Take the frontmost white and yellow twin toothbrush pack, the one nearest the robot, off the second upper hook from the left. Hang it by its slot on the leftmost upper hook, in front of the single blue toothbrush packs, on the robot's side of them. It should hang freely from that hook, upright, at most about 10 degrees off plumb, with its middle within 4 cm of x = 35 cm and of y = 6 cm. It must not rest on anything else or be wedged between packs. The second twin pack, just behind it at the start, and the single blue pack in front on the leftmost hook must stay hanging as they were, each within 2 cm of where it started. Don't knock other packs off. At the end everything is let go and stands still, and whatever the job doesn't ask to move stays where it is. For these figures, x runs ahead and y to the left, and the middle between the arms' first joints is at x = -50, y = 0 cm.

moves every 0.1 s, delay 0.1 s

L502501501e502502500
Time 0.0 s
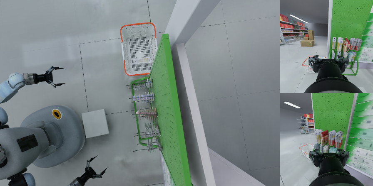C587 R440840156574526562565500424103e308850074 L378842296596523517518498402104e233854242

L508504505498499498500e507506501
L516509511496497496500e515512502
L525514515495496495500e523518503
L536518514494496494500e531522505
L547521511493496493500e539524506
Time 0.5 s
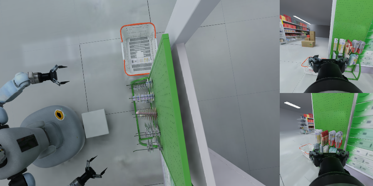C587 R440840156574526562565500424103e308850074 L385845300596518520521493403104e240859243

L557525505493496494500e546525508
L568525497493498494500e553524510
L578523486494500494500e559522512
L585520476495501496500e563518513
L589514464497502497500e566513514
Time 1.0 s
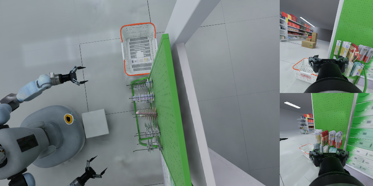C587 R440840156574526562565500424103e308850074 L417856300597510524525480405104e264870248

L591506454500503497500e568508514
L588501447503504498500e567502514
L582495443506505498500e565496514
L575490443508505498500e562492513
L565488445509504498500e557488512
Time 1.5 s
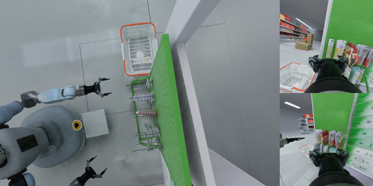C587 R440840156574526562565500424103e308850074 L460856277598505519520483403104e296872254

L555485450510503498500e551486511
L545486457510503498500e543485509
L535487466509502498500e535486507
L524491476507501499500e525489505
L514494485504501500500e515493503
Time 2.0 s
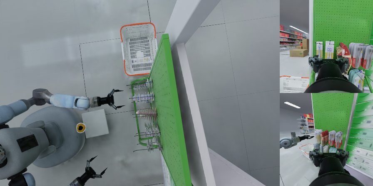C587 R440840156574526562565500424103e308850074 L483849256599499516516498401104e317866259

L506498494e506497501
L502500499
hold
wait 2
L512501502500499500494
L521501504500499500494
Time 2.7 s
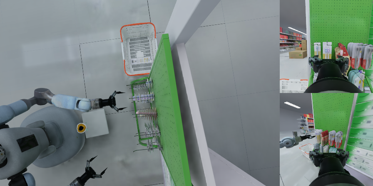C587 R440840156574526562565500424103e308850074 L486848254599498515515500401103e322864260

L521500505501499500488
L517501505501499500488e516487511
L515501502500500500488e514486514
L513500503501500500491
L510500504501500500494
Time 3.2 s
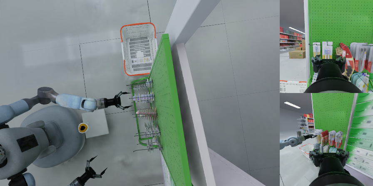C587 R440840156574526562565500424103e308850074 L495848256599498516516500401087e330859262

L507501502
L506500500e506491509
L507500500e507489511
L507500502
L507500503
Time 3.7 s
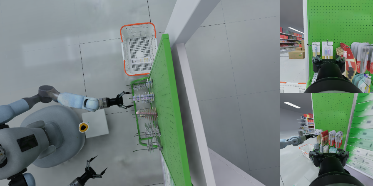C587 R440840156574526562565500424103e308850074 L499848256599498516516501401083e333855264

L504501502500500500494
L502500499499500500494e502496504
L501500499499500500488e501497504
L500499501501500499488
L500500503500500500488
